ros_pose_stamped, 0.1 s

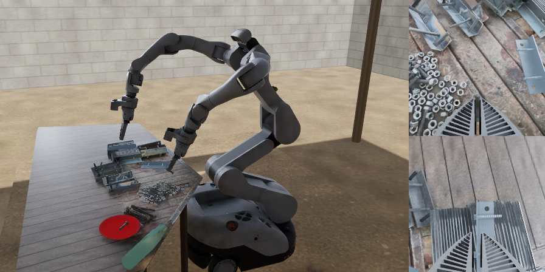R 622 -236 121, 26 -2 -96, -6 -100 1, 12. L 444 138 66, 34 -30 -89, -43 -89 13, 6. Base. Camera 839 1794 854, -31 -89 -34, -94 33 0
right_pose: {position: {x: 0.6224, y: -0.2362, z: 0.1211}, orientation: {x: 0.991, y: -0.030, z: 0.133, w: 0.008}}
right_gripper: {position: 0.0121}
left_pose: {position: {x: 0.4441, y: 0.1376, z: 0.0657}, orientation: {x: 0.952, y: -0.202, z: 0.202, w: 0.113}}
left_gripper: {position: 0.0059}
base: {forward: 0.0000, left: 0.0000, turn_left: 0.000}

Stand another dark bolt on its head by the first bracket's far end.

right_pose: {position: {x: 0.6226, y: -0.2363, z: 0.1212}, orientation: {x: 0.991, y: -0.030, z: 0.134, w: 0.008}}
right_gripper: {position: 0.0133}
left_pose: {position: {x: 0.4519, y: 0.1279, z: 0.0668}, orientation: {x: 0.931, y: -0.221, z: 0.260, w: 0.134}}
left_gripper: {position: 0.0000}
